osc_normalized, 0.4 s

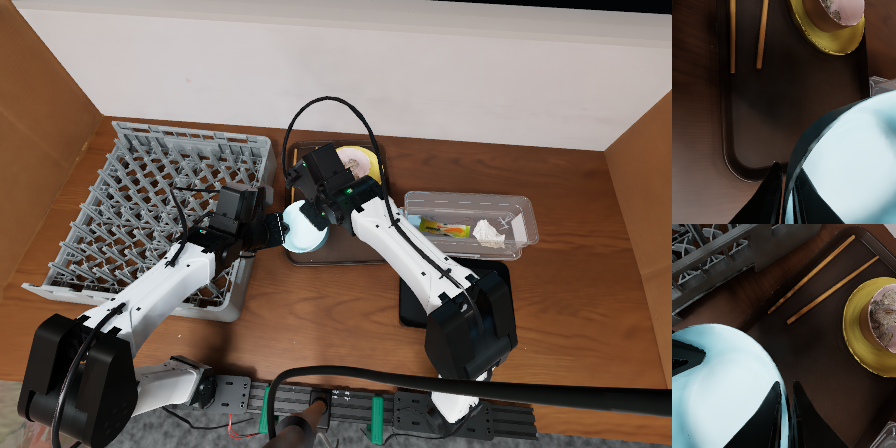R 386 46 190, 42 34 -84, 77 -63 13, 6. L 345 116 144, 53 -40 -75, 3 -87 49, 6. Camera 4 -24 849, 46 3 -89, 8 -100 1

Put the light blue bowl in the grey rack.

[-0.010, 0.015, -0.004, 0.000, 0.007, -0.007, 0.30, 0.007, 0.008, 0.003, 0.009, -0.008, 0.006, 1.00]
